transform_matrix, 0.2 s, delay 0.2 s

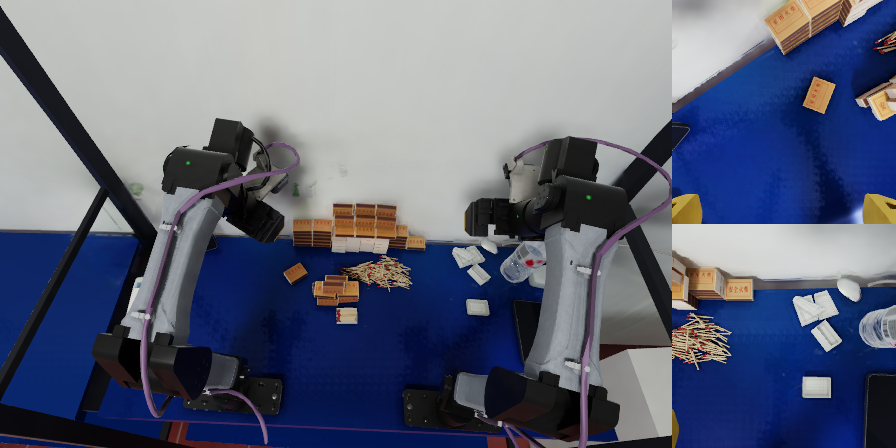R 277 -269 318, 49 2 -87, 3 -100 0, 93. L 269 191 286, 35 -12 -93, -49 -87 -7, 66. Camera -133 26 881, 56 2 -83, 7 -100 3
right matrix: 0.871 0.032 0.490 0.277 0.026 -0.999 0.019 -0.269 0.490 -0.004 -0.872 0.318; gripper: 0.093
left matrix: 0.800 -0.490 0.346 0.269 -0.482 -0.869 -0.116 0.191 0.357 -0.074 -0.931 0.286; gripper: 0.066

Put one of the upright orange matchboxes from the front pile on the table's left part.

left matrix: 0.610 -0.771 0.183 0.251 -0.770 -0.631 -0.094 0.131 0.188 -0.084 -0.979 0.252
